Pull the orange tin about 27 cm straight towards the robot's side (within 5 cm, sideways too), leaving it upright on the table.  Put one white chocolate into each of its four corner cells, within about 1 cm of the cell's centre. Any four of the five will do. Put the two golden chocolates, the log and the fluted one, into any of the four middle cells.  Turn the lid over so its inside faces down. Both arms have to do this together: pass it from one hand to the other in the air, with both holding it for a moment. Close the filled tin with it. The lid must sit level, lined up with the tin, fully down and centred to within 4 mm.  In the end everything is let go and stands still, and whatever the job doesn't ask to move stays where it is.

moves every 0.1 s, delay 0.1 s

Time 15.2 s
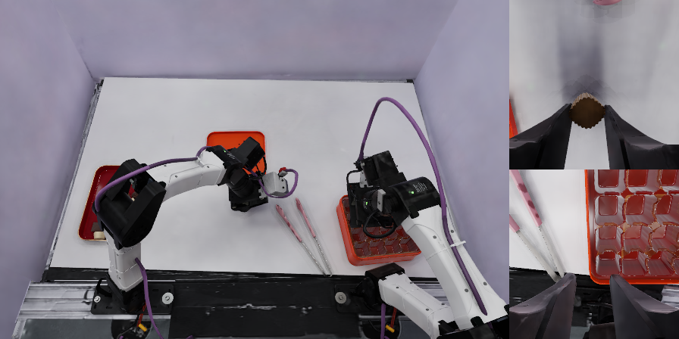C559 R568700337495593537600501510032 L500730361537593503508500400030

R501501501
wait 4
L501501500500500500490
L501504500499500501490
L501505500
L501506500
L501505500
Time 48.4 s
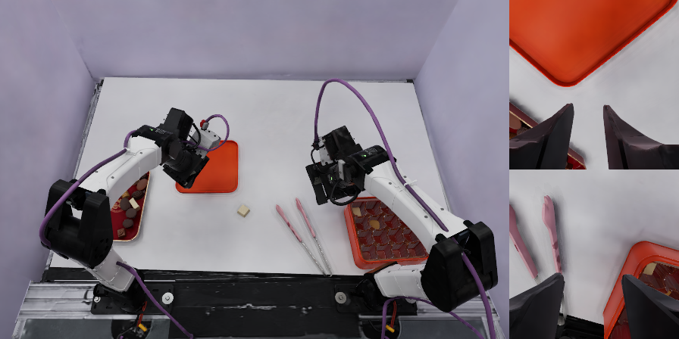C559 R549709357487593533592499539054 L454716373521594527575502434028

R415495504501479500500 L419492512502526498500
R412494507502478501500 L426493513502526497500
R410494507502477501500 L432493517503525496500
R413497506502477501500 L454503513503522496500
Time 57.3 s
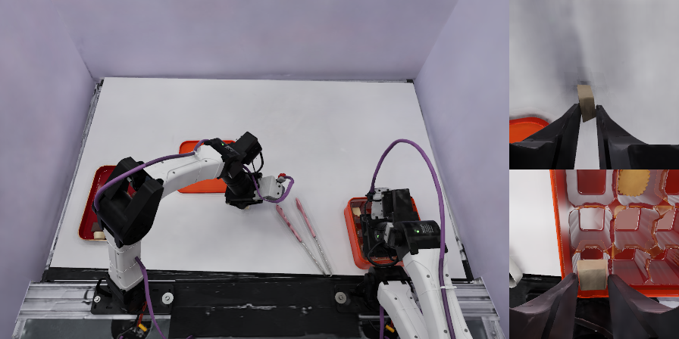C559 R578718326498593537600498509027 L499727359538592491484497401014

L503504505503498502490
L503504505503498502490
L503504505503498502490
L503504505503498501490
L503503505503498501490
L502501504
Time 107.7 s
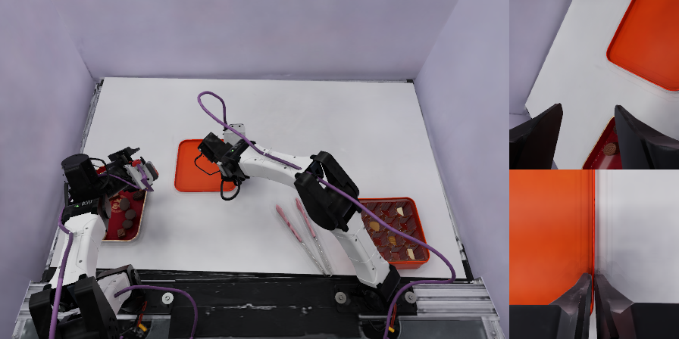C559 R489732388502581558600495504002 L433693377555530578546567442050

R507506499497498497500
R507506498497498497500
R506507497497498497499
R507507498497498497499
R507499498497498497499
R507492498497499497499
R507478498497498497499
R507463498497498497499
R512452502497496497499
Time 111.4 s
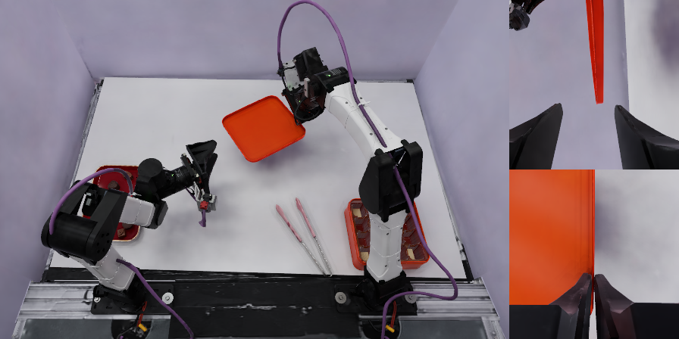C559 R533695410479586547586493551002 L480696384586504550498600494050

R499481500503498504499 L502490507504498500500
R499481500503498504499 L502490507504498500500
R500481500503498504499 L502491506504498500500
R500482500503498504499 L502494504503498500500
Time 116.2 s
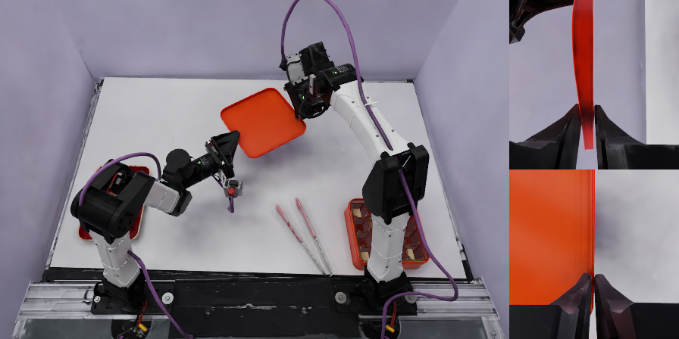C559 R533689410474583550585495553002 L495692394585496552504600502012

R501503499499501499521
R501503499499500499518
R501503499 L499495499
R502503499 L499492499504500500490
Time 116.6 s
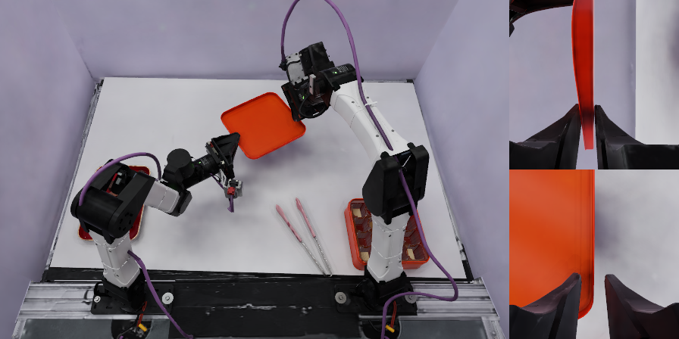C559 R532689410474583550585495553022 L495694394586499552504600496012

R501503499 L499492499505500500490
R501503499 L499492499505500500490
R501493499 L499492499505500500490
R501483499 L499492499505500500490
R506470496499502500540 L499492499505500500490
R512469492497503499540 L499492499505500500490
R533484477494507498540 L500492499499500497490
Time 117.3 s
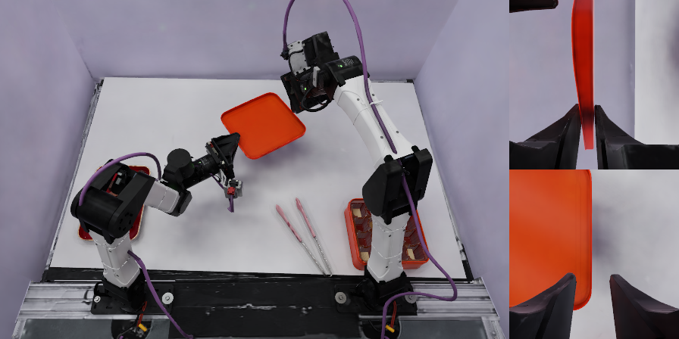C559 R532679411471578555585494552046 L495695394586499552504600495012

R552496466493512498525 L502492498493500494490
R571504455493516499520 L505491496479501487490
R580495450497519501510 L509493495466502481490
R577487451502519503500 L514496493448504474490
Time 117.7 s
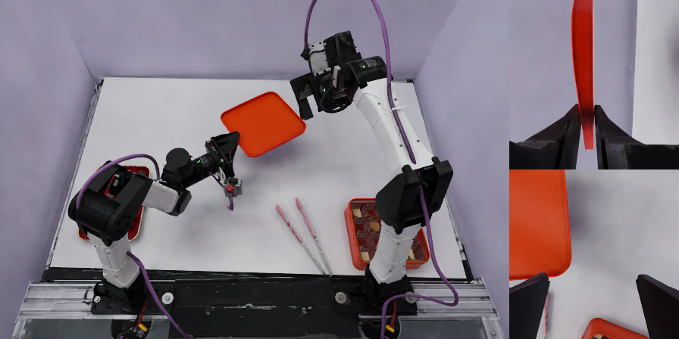C559 R546676403478581554590495544083 L495692393586497552510599489012

R572488454504518504500 L518499493436505469490
R563497451503516503500 L519503493427505465490
R557504448501514503500 L520506490421506463490
R546508446499511502500 L524510486418507463490
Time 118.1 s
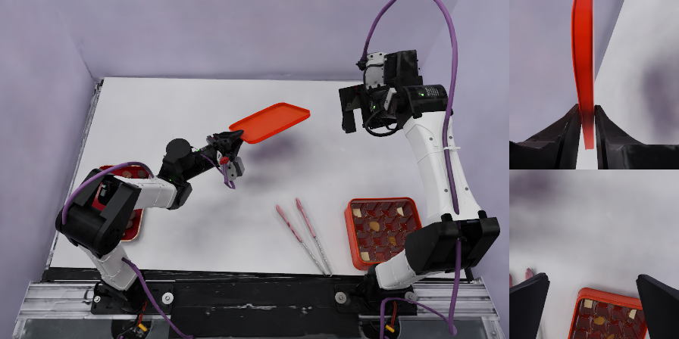C559 R570669387486576564597496525084 L499688393586497551535575444012

R539508445498509502500 L527510483416508462490
R530511442497506501500 L535509478416508463490
R524517436494504501500 L543510473415509464490
R518522431492502501500 L551515470413510466490
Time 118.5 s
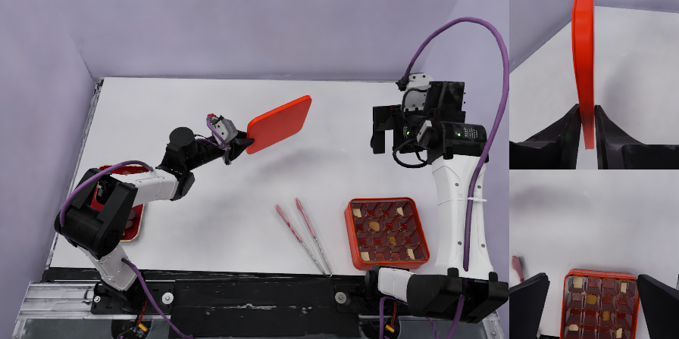C559 R584666371494571570599497512084 L505688391588499548548505413012

R514523429491501501500 L555520467412510468490
R510524429491500502500 L554520466412510469490
R508525429490499502500 L554515466414509470490
R504525439490497503500 L551510462424509475490
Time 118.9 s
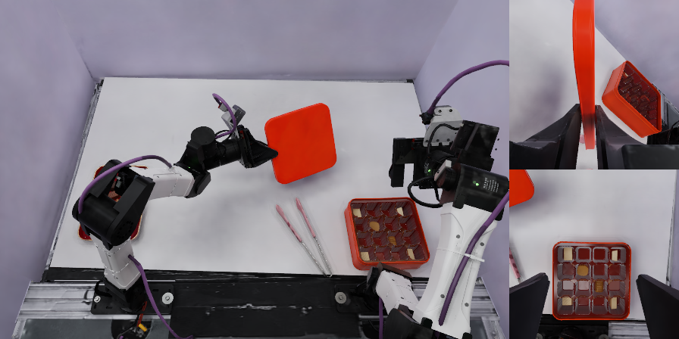C559 R591667350500569572600495505084 L520693382592504539530430436012

R500524449489495505500 L549504459434509478490
R493522469490492506500 L545499453451510485490
R489520484491491507500 L542496450464511490490
R486516493493491507500 L538498447477512496490
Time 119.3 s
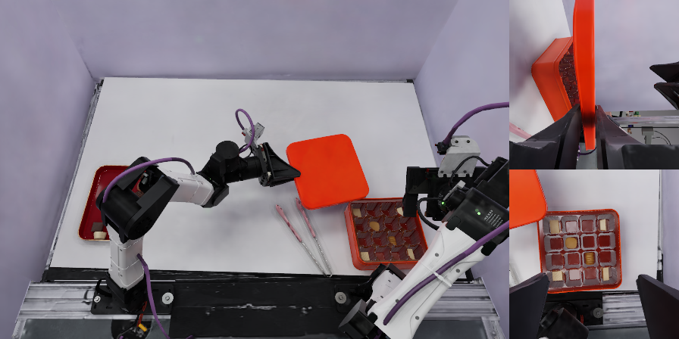C559 R595669336506571570600492500084 L535697367596507526511401487012

R488514496494493507500 L535500445486512499490
R490513497494495507500 L532505448492511502490
R491513497494497507500 L529507452495511503490
R492513497494497507500 L527511468496507504490
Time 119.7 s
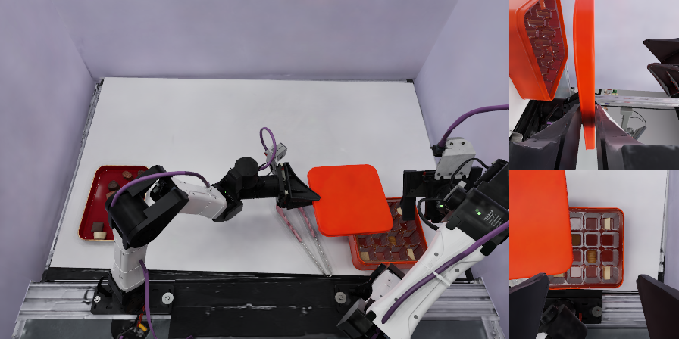C559 R594669336502572570600492505084 L546696349599508511508400499012

R492513497494498507500 L526514482497504503490
R493513497494498507500 L527519495497501503490
R493513497494498507500 L527526501497499504490
R493513496494498507500 L525527502497499503490
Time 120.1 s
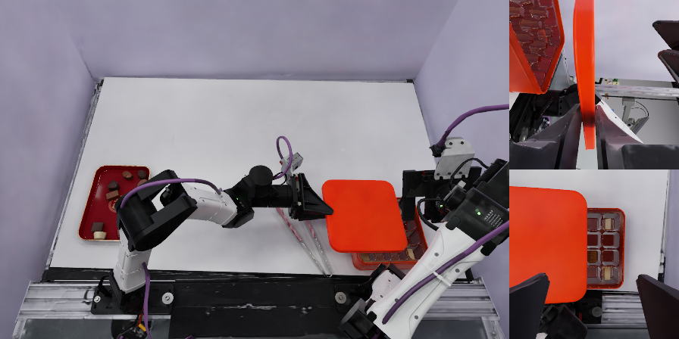C559 R594669336502572570600492505084 L553698342600509505509400499012

R493513496494498507500 L524523501497499502490
R493513496494498507500 L517516501
R493513497494498507500 L512509500
R493513497494498507500 L507504500
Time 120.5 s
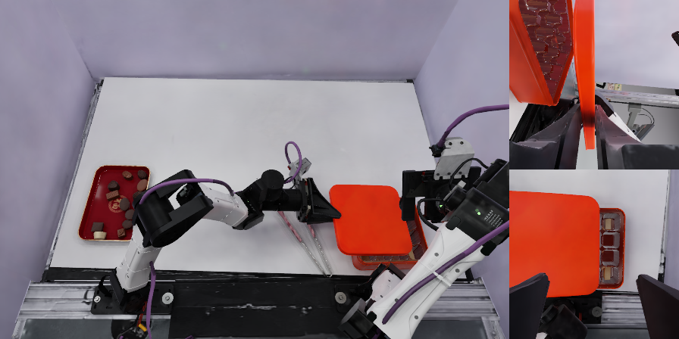C559 R593670336502572570600492506084 L558704342599512505512401500012

R495511497494499507500 L506502500
R496510498495499506500 L505503499
R496509498495499506500 L505503499
R496509499496499505500 L505503499
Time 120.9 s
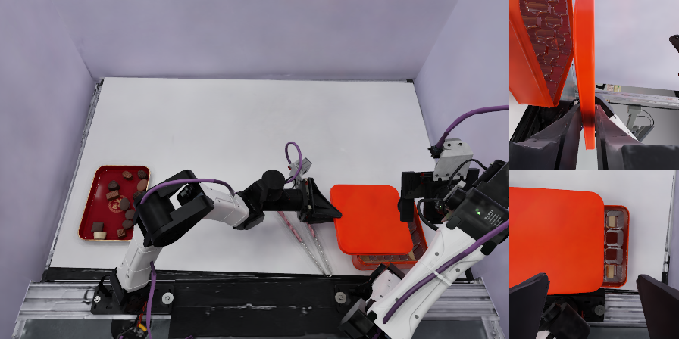C559 R593670335500573569600494506084 L559704343599511505511401501012

R497509499496499505500 L504504499
R497509499496499505500 L504504499
R497508499496499505500 L504504499
R497508499496499505500 L504504499
R497508499496499505500 L504504499
R497508499496499505500 L503504499
R497508499496499505500 L503504499
R497508499496499505500 L503503499
R497508499496499504500 L502501499
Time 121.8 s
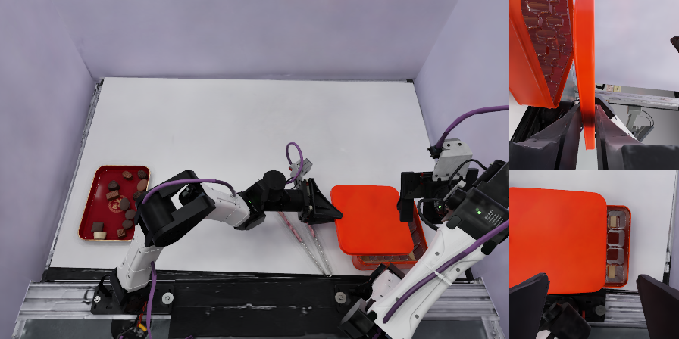C559 R592671335499573568600495507084 L559704343599512505512401501012

R497507499496499504500 L502501499
R498507499496500504500 L502501499
R498507499496500504500 L502501499
R499507499497500503500 L502501499
R499506499497500503500 L502501499
R498506499497500503500 L502501500
R498506499497500503500
R499506499497500503500
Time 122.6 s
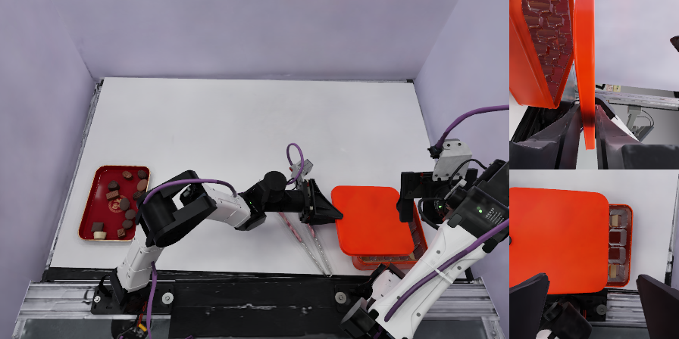C559 R592671335498573568600496507084 L560705342599512505512401502012

R499506499497500503500
R498506499497500503500
R498506499497500503500
R499506499497500503500
R498506499497500503500
R498506499497500503500
R499506499497500503500
R499506499497500503500
R498506499497500503500
R498506499497500503500
R499506499497500503500
R499506499497500503500 L506502500
R498506499497500503500 L511504499
